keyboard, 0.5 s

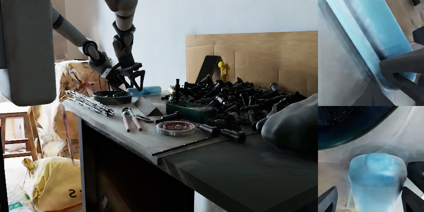R -91 172 1189, 28 94 19, -58 1 81, 64. L -127 196 1221, 66 59 -47, -8 -57 -82, 0. Camera 210, 0 20 98, 100 0 0

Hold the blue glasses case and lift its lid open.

R> a1 f5 w2 L> d8 f1 w6
